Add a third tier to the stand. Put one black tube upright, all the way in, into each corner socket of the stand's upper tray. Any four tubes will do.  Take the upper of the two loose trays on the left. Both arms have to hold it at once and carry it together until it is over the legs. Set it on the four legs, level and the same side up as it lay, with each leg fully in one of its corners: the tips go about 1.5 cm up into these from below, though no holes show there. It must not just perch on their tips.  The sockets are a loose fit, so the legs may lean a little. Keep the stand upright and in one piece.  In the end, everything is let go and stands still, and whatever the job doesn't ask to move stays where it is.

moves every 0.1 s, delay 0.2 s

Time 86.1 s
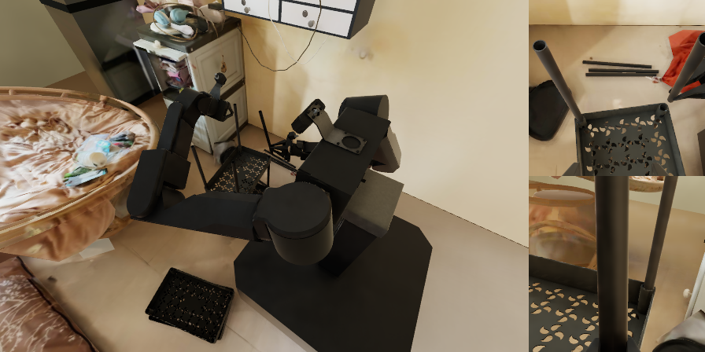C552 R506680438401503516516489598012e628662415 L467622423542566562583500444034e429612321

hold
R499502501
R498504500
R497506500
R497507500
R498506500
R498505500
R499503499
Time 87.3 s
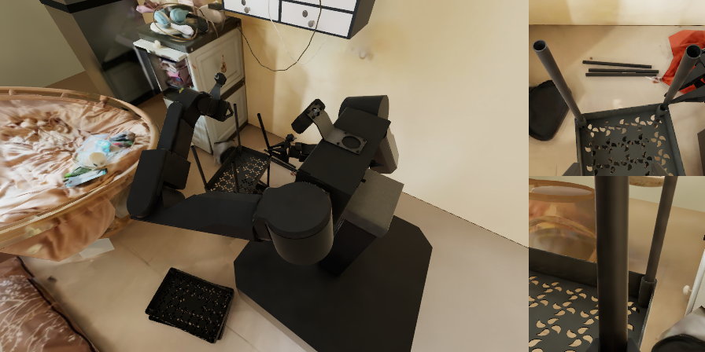C552 R505683438401503517516489598012e626663415 L467622423542566562583500444034e429612321

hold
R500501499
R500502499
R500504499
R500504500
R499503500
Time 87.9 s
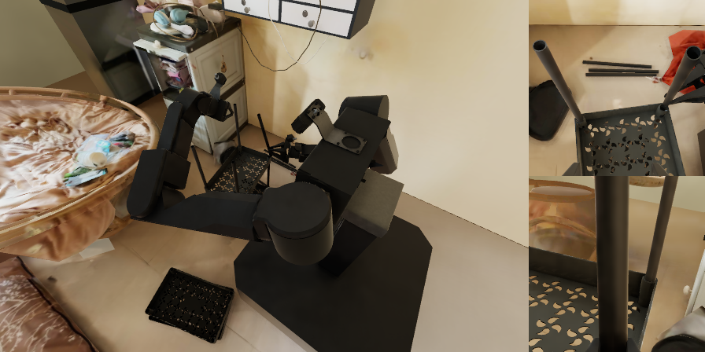C552 R505684438401503517516489598012e626663415 L467622423542566562583500444034e429612321

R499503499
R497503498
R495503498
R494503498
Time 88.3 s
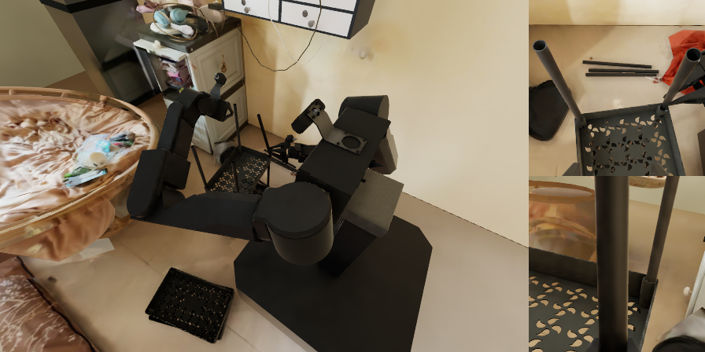C552 R504684438401502517516489598012e625664415 L467622423542566562583500444034e429612321

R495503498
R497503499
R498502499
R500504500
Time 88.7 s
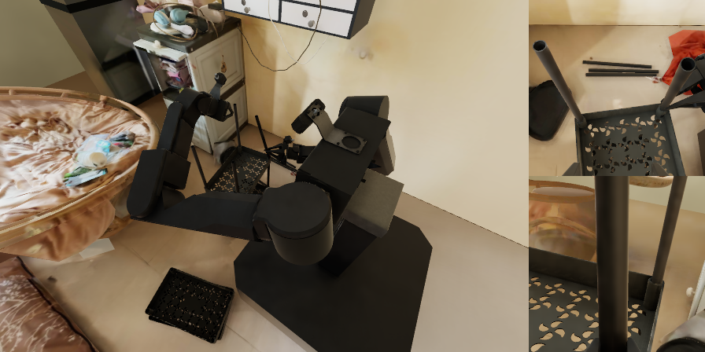C552 R502685437401503517516489598012e624665415 L467622423542566562583500444034e429612321

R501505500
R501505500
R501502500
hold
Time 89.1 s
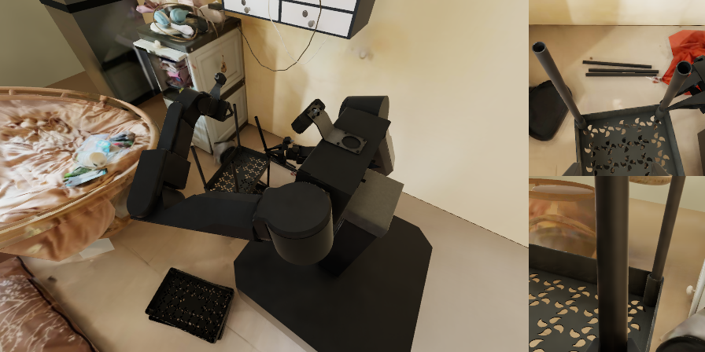C552 R502686437401503517516489598012e623666415 L467622423542566562583500444034e429612321

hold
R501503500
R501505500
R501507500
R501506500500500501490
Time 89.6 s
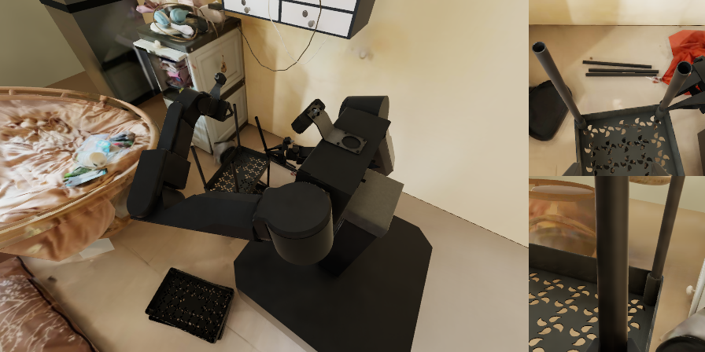C552 R502687437401503517516489598012e623666414 L467622423542566562583500444034e429612321

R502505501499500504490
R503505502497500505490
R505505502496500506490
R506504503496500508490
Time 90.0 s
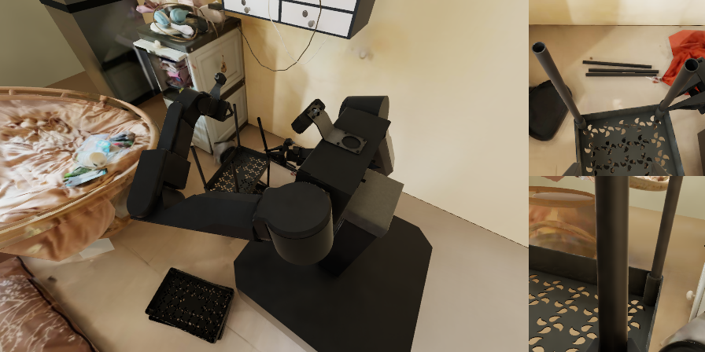C552 R503688437401498516517490598012e623666414 L467622423542566562583500444034e429612321

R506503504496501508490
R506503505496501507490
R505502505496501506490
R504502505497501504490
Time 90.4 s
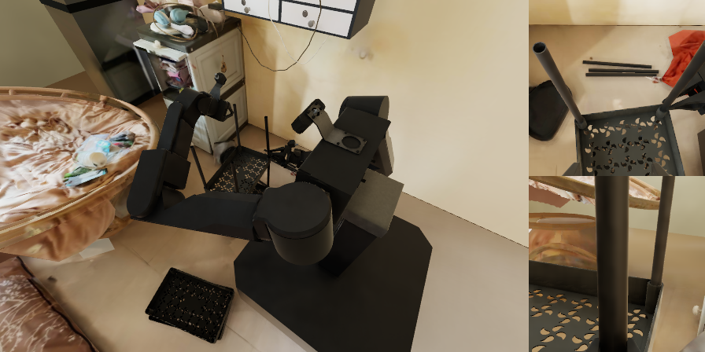C552 R504688437402488516516495599012e622667413 L467622423542566562583500444034e429612321

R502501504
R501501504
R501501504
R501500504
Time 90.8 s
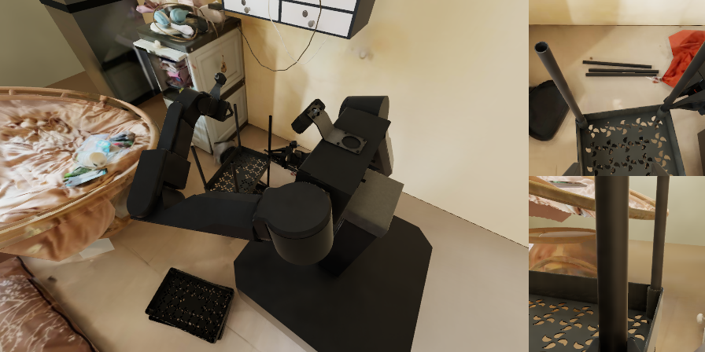C552 R505688437403483516516498599012e622668412 L467622423542566562583500444034e429612321

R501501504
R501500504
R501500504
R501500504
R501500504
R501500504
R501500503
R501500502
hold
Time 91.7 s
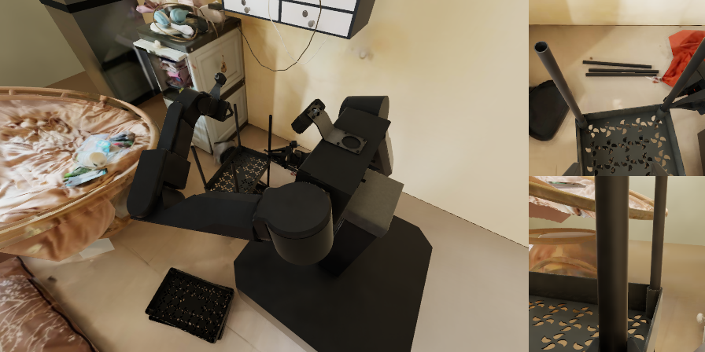C552 R505688438403483516517499599012e622668412 L467622423542566562583500444034e429612321

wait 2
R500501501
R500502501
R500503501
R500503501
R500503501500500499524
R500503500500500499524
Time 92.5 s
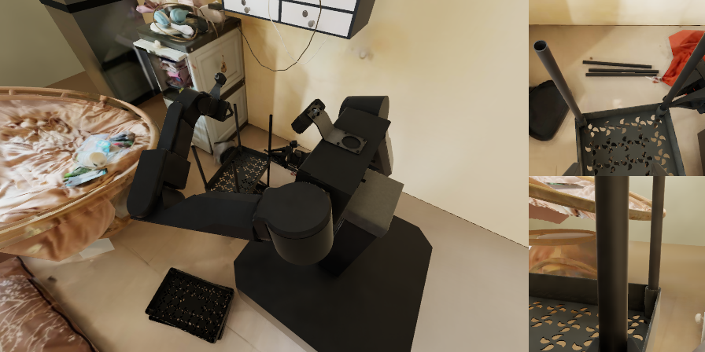C552 R505688438403482517517499599012e622668412 L467622423542566562583500444034e429612321

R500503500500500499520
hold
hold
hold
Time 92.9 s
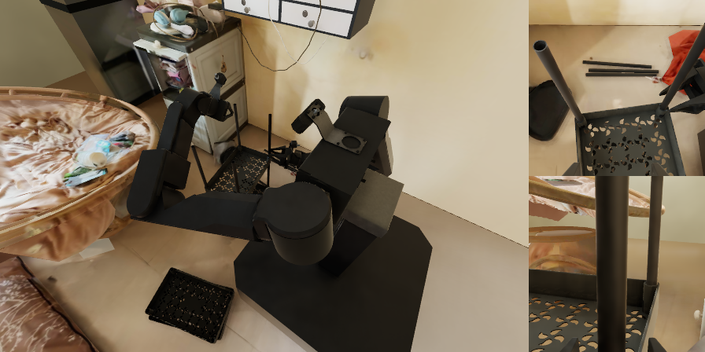C552 R505689439403483517517500598034e622668412 L467622423542566562583500444034e429612321

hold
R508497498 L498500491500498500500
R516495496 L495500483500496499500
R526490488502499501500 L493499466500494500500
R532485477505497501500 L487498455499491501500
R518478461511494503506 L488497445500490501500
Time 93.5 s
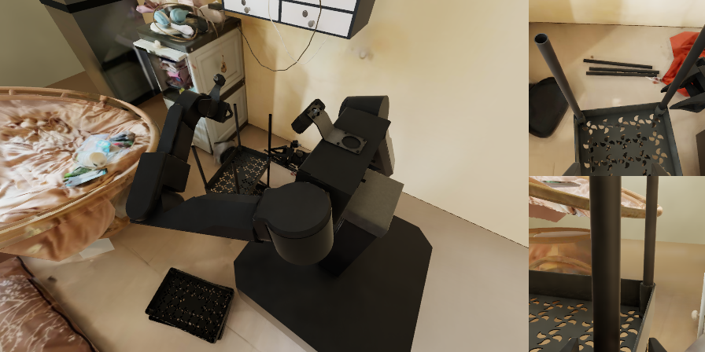C552 R508688439403483518518500598034e624666412 L466622420540566564585499448034e429613317

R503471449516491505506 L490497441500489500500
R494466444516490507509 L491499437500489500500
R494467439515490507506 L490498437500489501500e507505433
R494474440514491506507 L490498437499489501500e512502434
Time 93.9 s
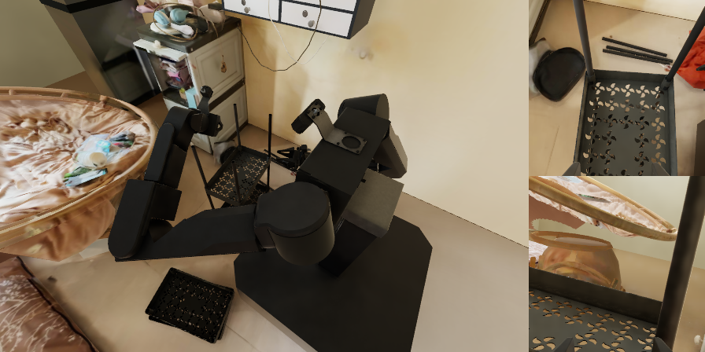C552 R514681426403477507511482598039e631662408 L458622401529566569593497464034e427615296

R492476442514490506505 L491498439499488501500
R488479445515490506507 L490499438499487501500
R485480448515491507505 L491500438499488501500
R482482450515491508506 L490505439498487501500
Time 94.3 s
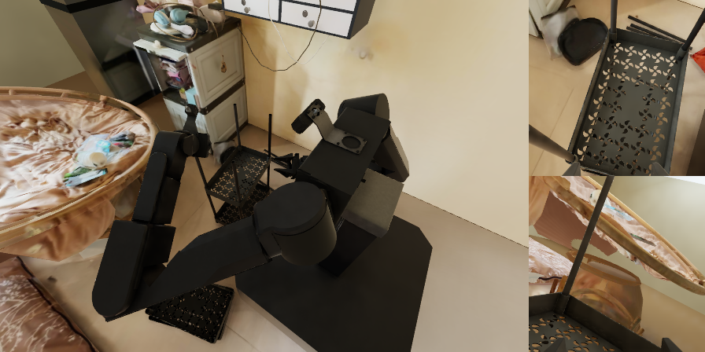C552 R510674404405472488501460591047e630665404 L452622378515568572598496483034e432615270

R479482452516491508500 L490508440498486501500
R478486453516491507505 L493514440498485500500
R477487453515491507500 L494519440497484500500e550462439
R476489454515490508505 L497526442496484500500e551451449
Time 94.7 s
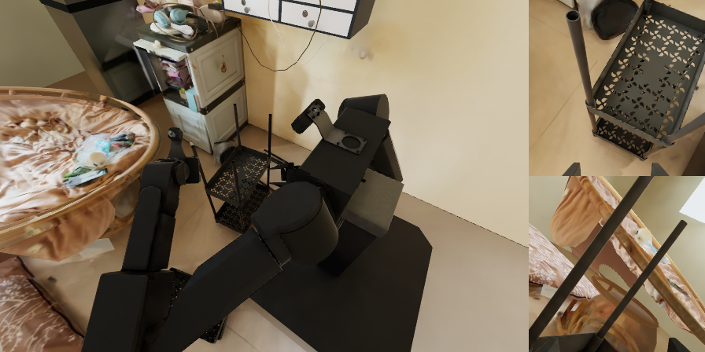C552 R503670385409471470493439579053e623670402 L446624355500568574600496503034e445607244

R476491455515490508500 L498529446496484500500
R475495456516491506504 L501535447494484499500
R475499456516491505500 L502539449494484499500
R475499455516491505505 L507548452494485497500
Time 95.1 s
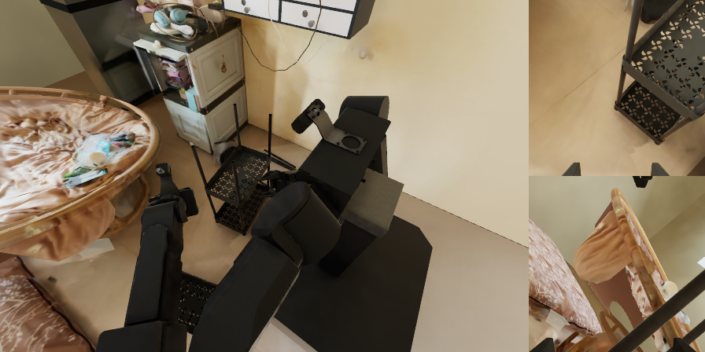C552 R494667368417472453492421561058e611678402 L441633335482567572596496528034e463589226

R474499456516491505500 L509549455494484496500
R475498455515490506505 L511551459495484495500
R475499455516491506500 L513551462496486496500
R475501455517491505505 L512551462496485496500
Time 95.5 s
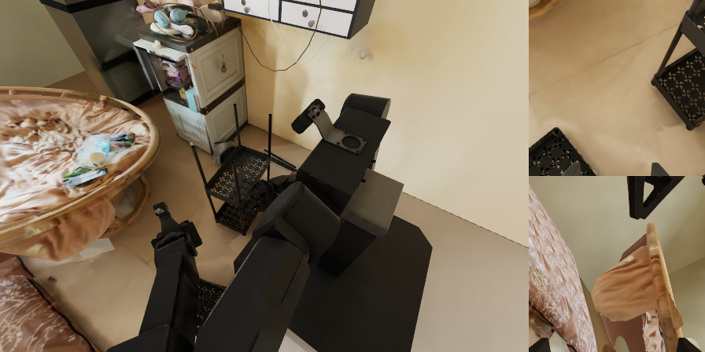C552 R484667351425479437492409540062e594683402 L439650317465570562586497551034e469573225

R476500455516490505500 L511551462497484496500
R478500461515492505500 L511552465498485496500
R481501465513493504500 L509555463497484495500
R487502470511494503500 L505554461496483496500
